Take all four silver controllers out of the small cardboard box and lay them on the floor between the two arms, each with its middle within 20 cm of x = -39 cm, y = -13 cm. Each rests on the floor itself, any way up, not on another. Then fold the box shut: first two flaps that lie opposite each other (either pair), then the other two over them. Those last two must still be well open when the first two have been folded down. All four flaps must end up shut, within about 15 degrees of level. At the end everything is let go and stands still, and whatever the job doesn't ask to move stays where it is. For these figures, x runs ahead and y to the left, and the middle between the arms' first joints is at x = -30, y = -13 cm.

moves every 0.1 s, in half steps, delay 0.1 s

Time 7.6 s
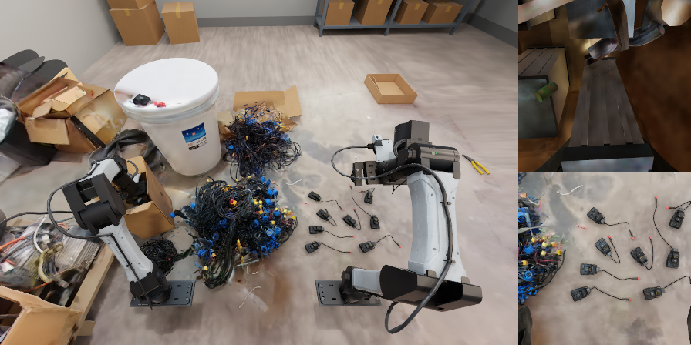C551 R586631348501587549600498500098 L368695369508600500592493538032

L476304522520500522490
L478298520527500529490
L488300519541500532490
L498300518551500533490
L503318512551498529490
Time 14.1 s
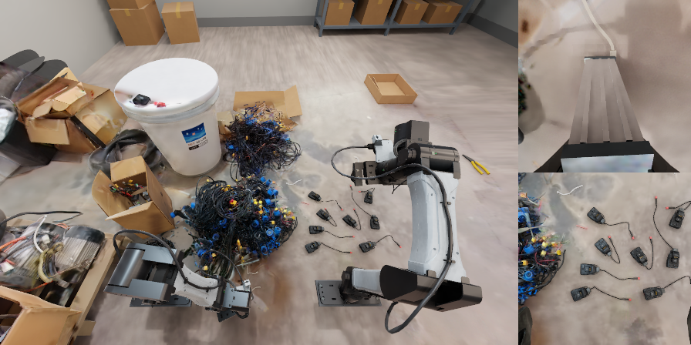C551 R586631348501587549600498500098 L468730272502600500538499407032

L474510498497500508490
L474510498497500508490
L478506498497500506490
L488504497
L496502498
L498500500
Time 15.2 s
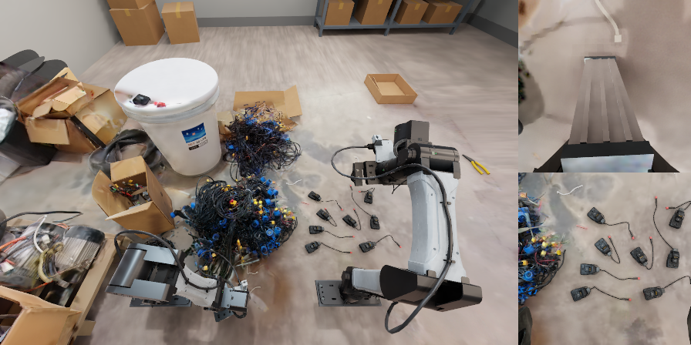C551 R586631348501587549600498500098 L464732272499600499538499407036

L530454497499500488516
L532428497499500486500
L534392501499500486500
L536366503500498484500
L529342511500496484500
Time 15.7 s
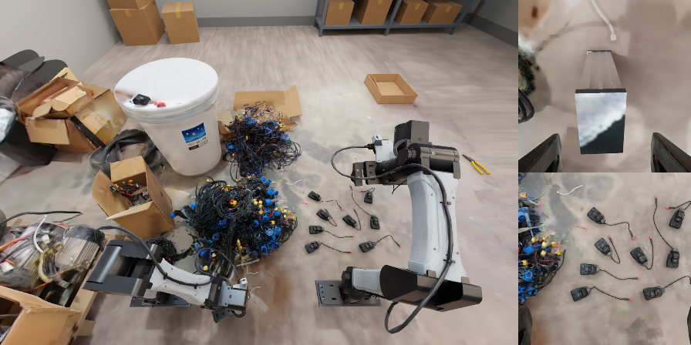C551 R586631348501587549600498500098 L465720272500600499538499407057

L520328518500496484500
L512330547502488484500
L505338571504484484500
L496362604509476487500
L492380626511472487500
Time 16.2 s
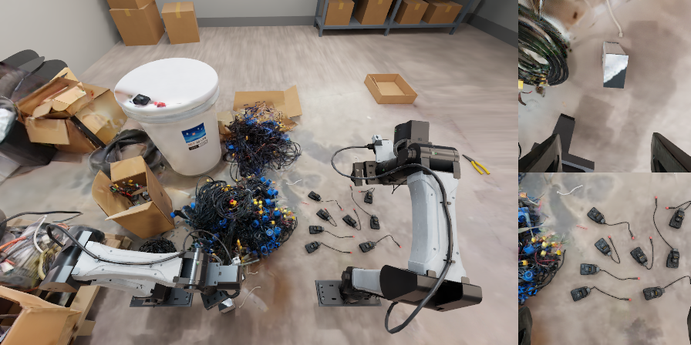C551 R586631348501587549600498500098 L463687280503600499548497412057

L486404645513470491507
L481420657515470495507
L463428659517468496506
L447434658516468498500
L418436645514464497500
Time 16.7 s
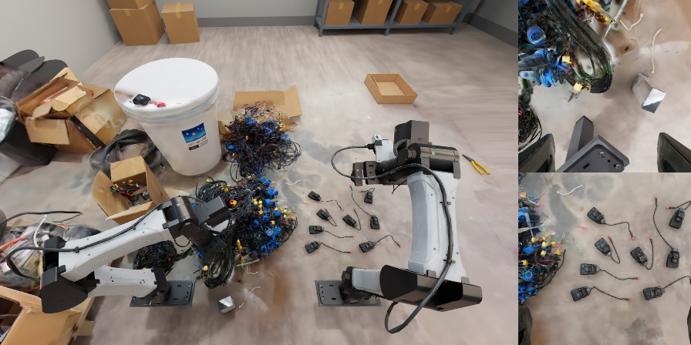C551 R586631348501587549600498500098 L458669310508600505574498433065

L399442635512462499500
L376450615510462501500
L366458602508462503500
L355464585506464505500
L350470576504466504500
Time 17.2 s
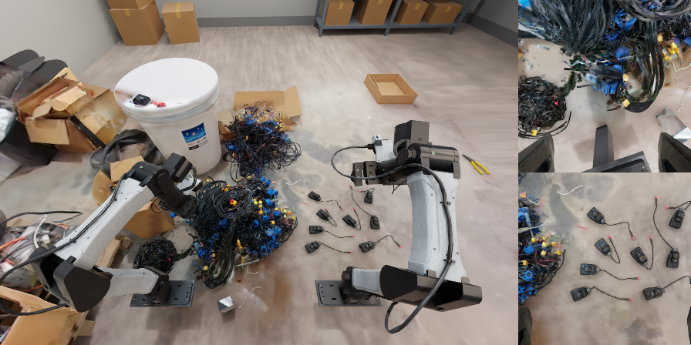C551 R586631348501587549600498500098 L433660336505599513594500466066

L345474565504466504500
L341476561502468502500
L342476557502468502500
L342478557502468502500
L342480557504468504500
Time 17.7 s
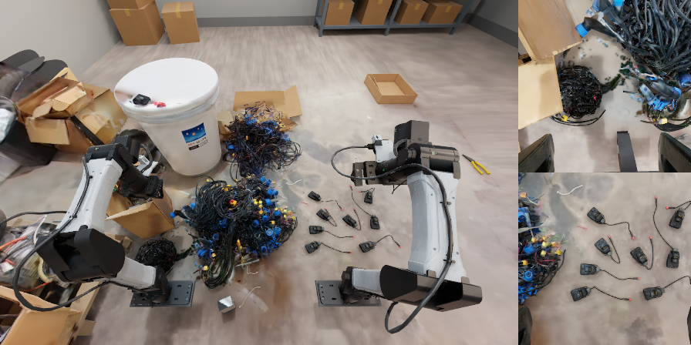C551 R586631348501587549600498500098 L399656350498599513600502499066

L342480557504466504500
L342486553502464504500
L342494551500462504500
L370532536490466501500
L395568522480468498500
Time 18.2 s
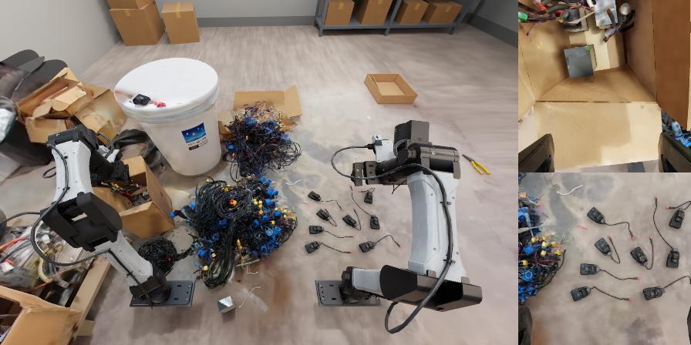C551 R586631348501587549600498500098 L366655362493599513596503527066

L445610505472480497500
L476634494470488499500
L494644481472494501500
L494650475474496501500
L490640477480496502500
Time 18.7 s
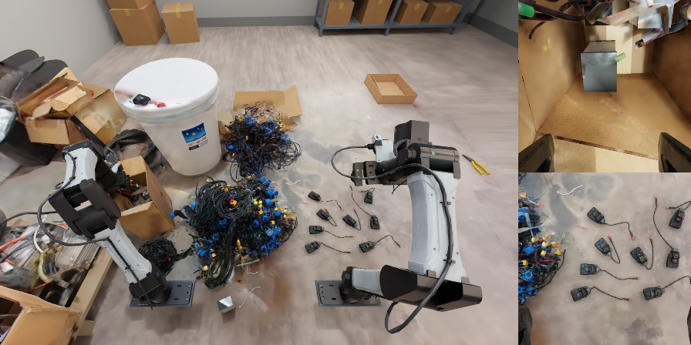C551 R586631348501587549600498500098 L357680363496600497593505537066

L488626481488498503500
L484582494495500506500
L486546503501500506500
L487520505501502506500
L492512497
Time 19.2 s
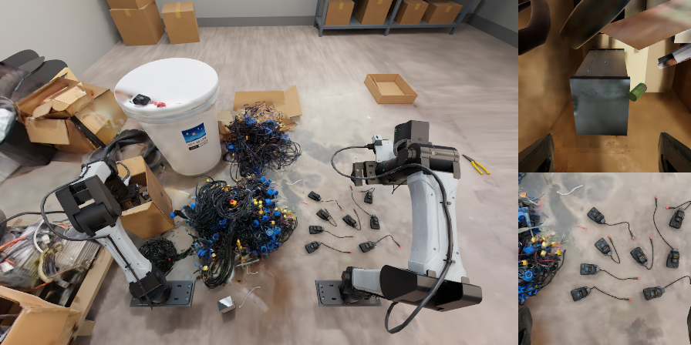C551 R586631348501587549600498500098 L355699364494600496592507537066

L495508493
L495506493
L494506495
L495506493
L496506496
L496504496
L498504498
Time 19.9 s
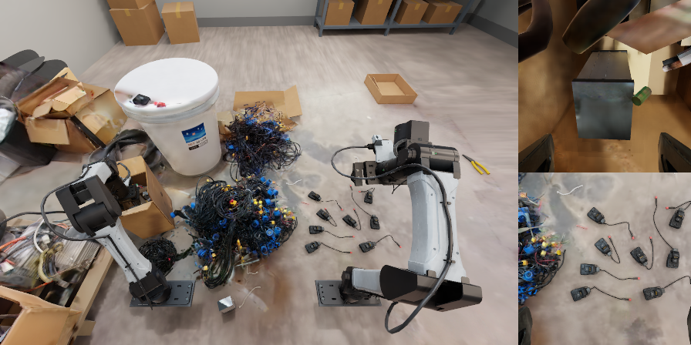C551 R586631348501587549600498500098 L355699363493600495592509537066

L498504498
hold
hold
hold
hold
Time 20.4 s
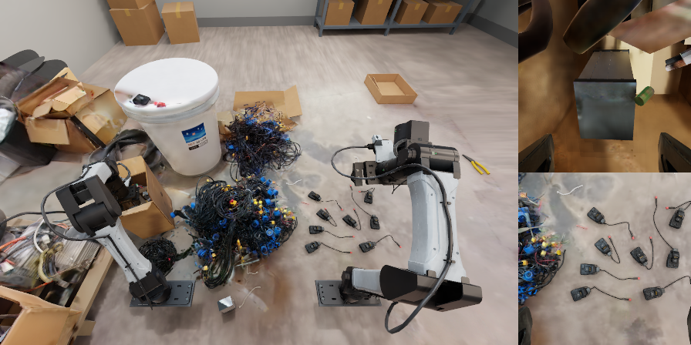C551 R586631348501587549600498500098 L355700363492600495593509536066

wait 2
L503534490496498498500
L506568480492498495500
L506586476491498493500
L502582480492498495500
L492550499502498500500
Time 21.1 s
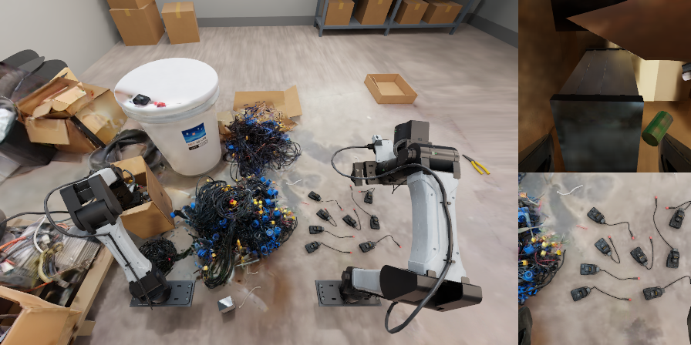C551 R586631348501587549600498500098 L355711361494599492593509536066

L487522513508500505500
L489504513508500505500
L494498503
hold
L498496500
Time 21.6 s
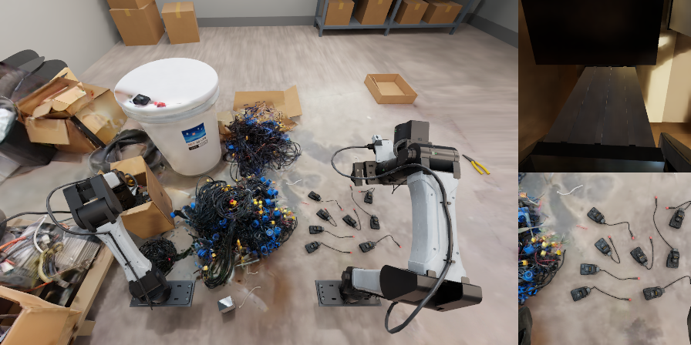C551 R586631348501587549600498500098 L354716362492600494593509536066

L496494500
L496494500
L496494500
L498494502
L498494502
L500494502
L500496502
L500496502
L500496502
L495484508504500502467
L492474515506500505467
L490444519510500505485
L490414525511500507486
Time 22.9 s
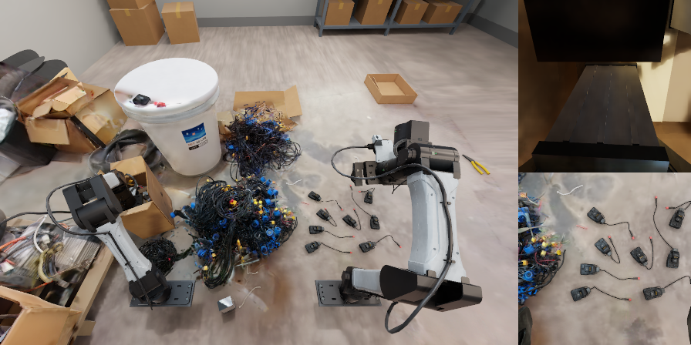C551 R586631348501587549600498500098 L354716362493600494593509537048

L487364531513500509486
L484322541519500510490
L484296545523500508490
L488294541524498506490
L498292538530500503490
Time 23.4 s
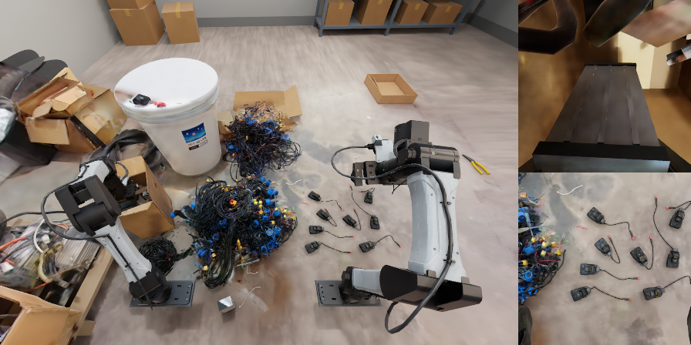C551 R586631348501587549600498500098 L354694363494600493593508537048

L507290537536502503490
L524286541547504509490
L538288542557506514490
L549310539557506516490
L555328535555504517490
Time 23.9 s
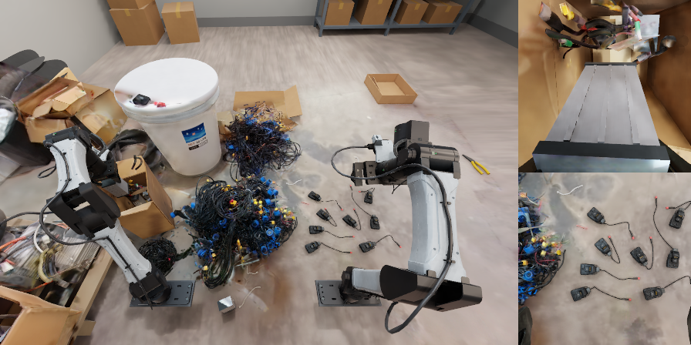C551 R586631348501587549600498501098 L354658368490599512593505537048

L545382530541500512490
L528424523528496505490
L512454517520496502490
L509464513516498502490
L511468511512498501490
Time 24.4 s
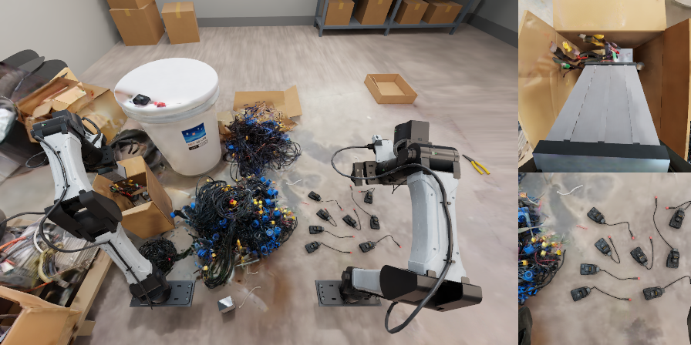C551 R586631348501587549600498501098 L359644372484595527593505537048

L513470509512500499490
L511470509512500501490
L511470509512500501490
L509470507512500501490
L509474507510500501490
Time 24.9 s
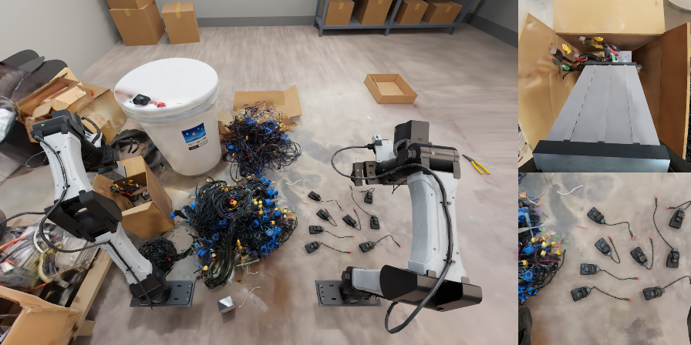C551 R586631348501587549600498501098 L359643372484594529592504538048

L508478505508500501490
L506482503
L504488498
L500496498
hold
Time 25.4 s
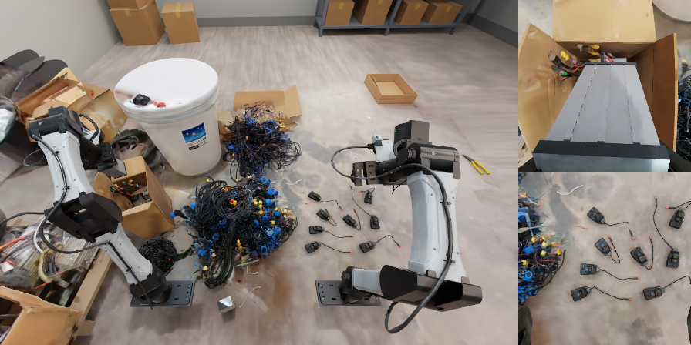C551 R586631348501587549600498501098 L360640373484593533592503538048

L500504500
L500506500
L500504500
L500506500
L500504500
L500504500
L500506500
L500506500
L534500499498508500490
L571494497498518500490
L611492497498528500490
L629488496502532502490
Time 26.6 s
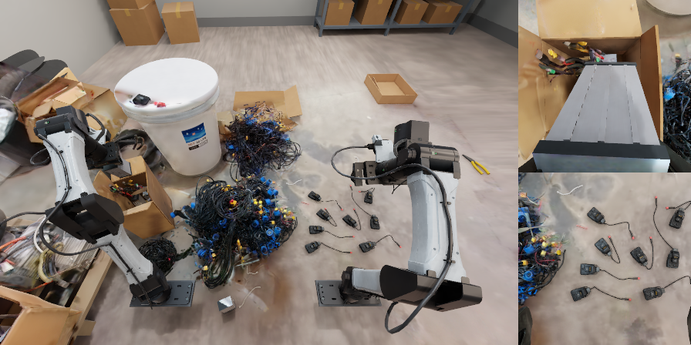C551 R586631348501587549600498501098 L368640373486593533595502532048

L643494492500536502490
L650504486496536500490
L644520464494538499490
L636532443494540499490
L623540415494542501490
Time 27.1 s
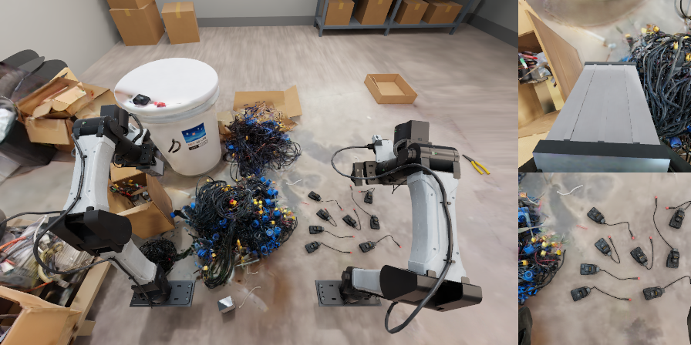C551 R586631348501587549600498501098 L401639371497593536600502503048

L618542405496546502490
L616546403496548502490
L616548405496550502490
L617552407494552501490
L616554405494552501490
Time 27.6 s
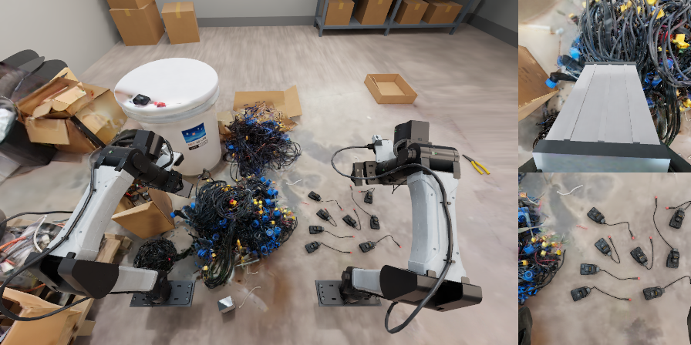C551 R586631348501587549600498501098 L428646350509593535595502469048

L610556400492550503490
L602556395492546503490
L585560388491542507490
L574562381491540511490
L552566374491538515490
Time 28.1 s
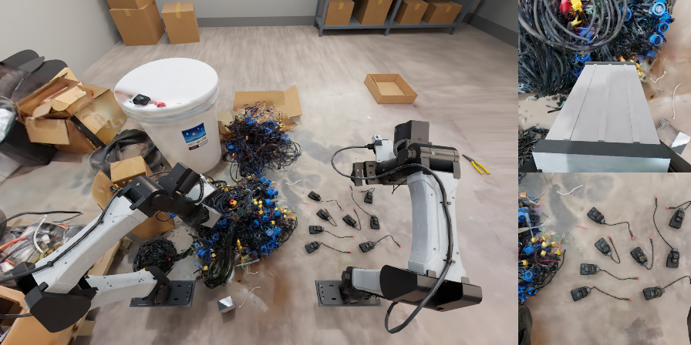C551 R586631348501587549600498501098 L453656326523594525573500432048

L538568373492536517490
L519572369492532523490
L507574368494528525490
L491578368495524532490
L480580370499520536490
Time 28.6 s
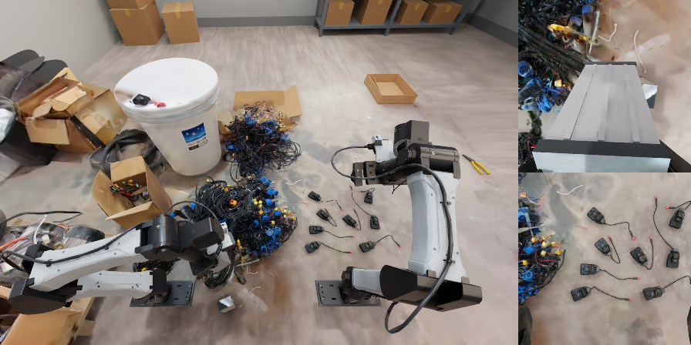C551 R586631348501587549600498501098 L462668294520598510544501410048

L476580373501516536490
L472584377503514536490
L473594385505512531490
L476602391505510529490
L473624409505506529490
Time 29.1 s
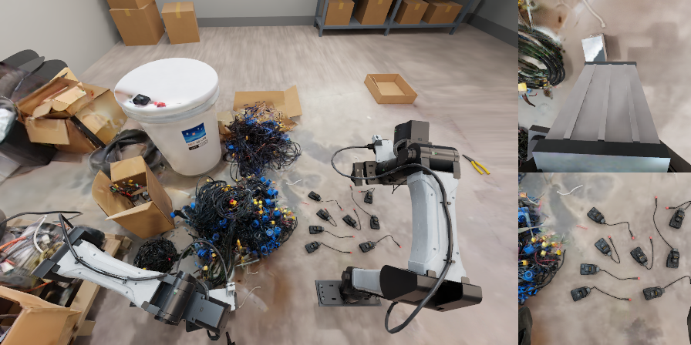C551 R586631348501587549600498501098 L460683264505600505520504402048

L471640427505504527490
L468658461508498525490
L467666487510496523490
L469664509512494519490
L472658517511494515490
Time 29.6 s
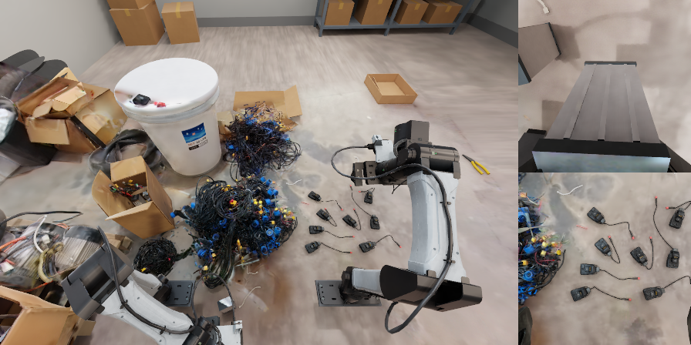C551 R586631348501587549600498501098 L461716247499600502515502401048

L476628520511494513490
L476606520509496513490
L485572515505498507490
L493552509504498502490
L487532515506498505490
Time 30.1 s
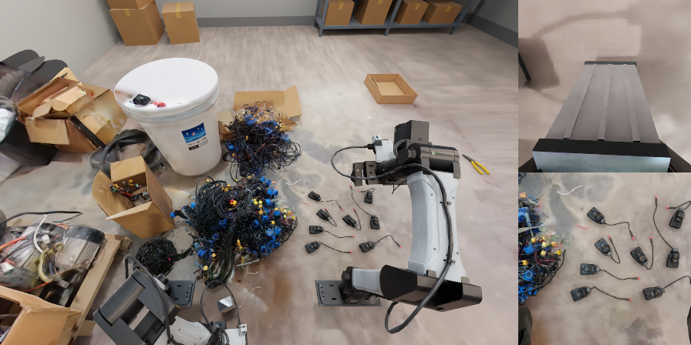C551 R586631348501587549600498501098 L464733245501600500517500401048

L478526520509498509490
L472522523509498511490
L472522523509498511490
L474522522509498511490
L474522522509500511490
L476516520507500509490
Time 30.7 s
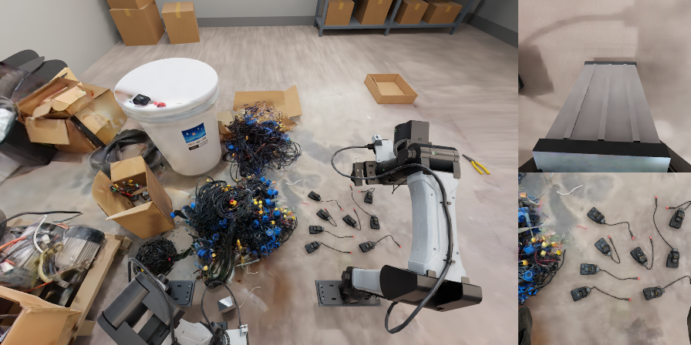C551 R586631348501587549600498501098 L464735245501600500517500402048

L485508515505500507490
L493504509
L498502504
hold
hold
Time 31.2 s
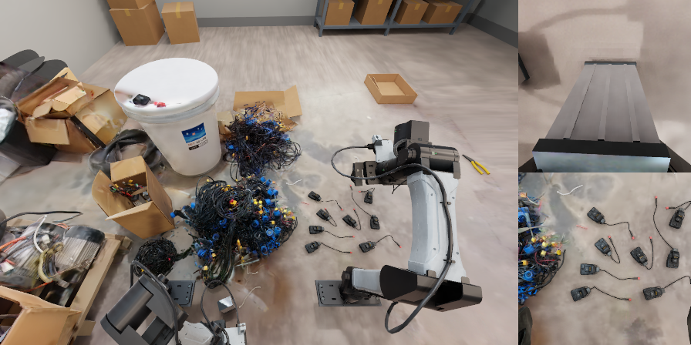C551 R586631348501587549600498501098 L461737247498600502517503402048

hold
L509492495498500496526
L517482490495500491526
L523456486493500489517
L530428483493500487500
L530392483491500487500
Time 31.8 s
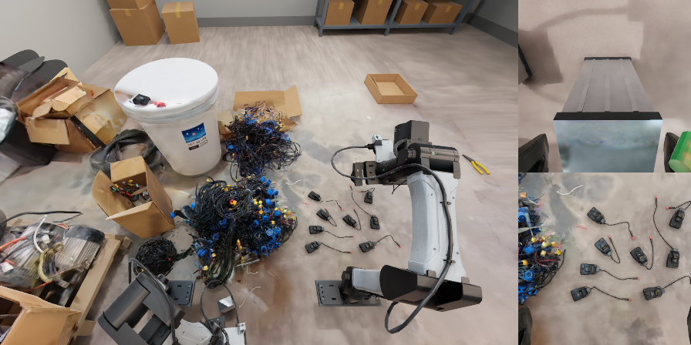C551 R586631348501587549600498501098 L461734247498600502517503402073

L532368483491500485500
L525344492491498485500
L520332502491496485500
L513336533494490481500
L512346561498482478500
